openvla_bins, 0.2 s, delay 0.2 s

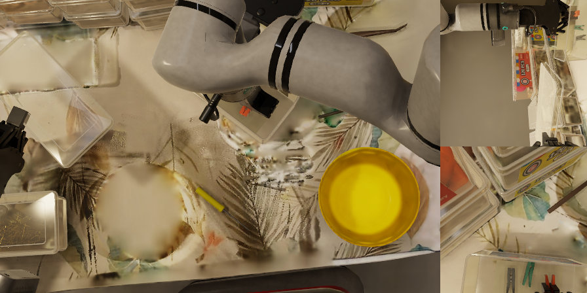R 38 -60 840, 16 12 98, 84 50 -20, 6. L -239 -35 757, 39 -91 13, 9 18 98, 2. Camera 856, -10 -15 -98

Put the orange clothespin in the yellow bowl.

138 137 116 128 128 128 0 128 128 128 128 128 128 0
